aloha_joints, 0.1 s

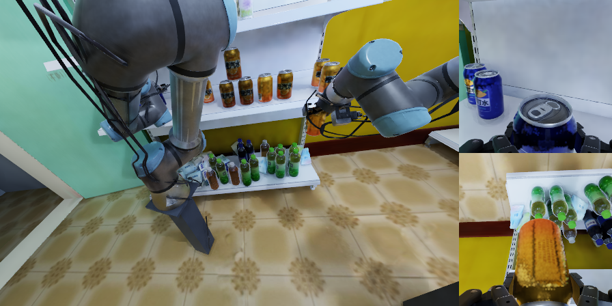R joints 136 -81 126 -176 -110 22, 377 -39 688, 67 20 -71, -28 96 0, 67. L joints -20 -57 -157 12 62 -169, 365 724 820, 73 60 -33, 64 -77 0, 67. Camera -261 41 997, 70 37 -61, 34 -92 -17
[-0.350, -0.991, -2.733, 0.204, 1.080, -2.954, 0.76, 2.375, -1.412, 2.201, -3.070, -1.926, 0.386, 0.76]

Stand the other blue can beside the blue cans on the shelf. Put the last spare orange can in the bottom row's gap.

[-0.242, -1.036, -2.718, 0.202, 0.954, -2.892, 0.30, 2.368, -1.440, 2.172, -3.017, -1.921, 0.380, 0.30]
